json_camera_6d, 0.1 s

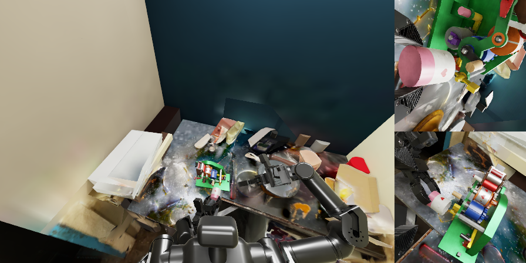R 273 315 936, -64 41 65, 74 10 67, 82. L 124 464 1085, 50 -31 81, 82 -14 -56, 61. Camera 1192, 0 -70 -71
{"right": {"position": [0.273, 0.315, 0.936], "rotation": [-0.206, -0.906, 0.369, 0.739, 0.103, 0.665], "gripper": 0.082}, "left": {"position": [0.124, 0.464, 1.085], "rotation": [-0.292, -0.938, -0.185, 0.817, -0.144, -0.559], "gripper": 0.061}}

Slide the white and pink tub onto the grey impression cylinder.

{"right": {"position": [0.273, 0.315, 0.936], "rotation": [-0.206, -0.906, 0.370, 0.739, 0.104, 0.666], "gripper": 0.083}, "left": {"position": [0.116, 0.465, 1.098], "rotation": [-0.296, -0.940, -0.169, 0.835, -0.168, -0.523], "gripper": 0.020}}
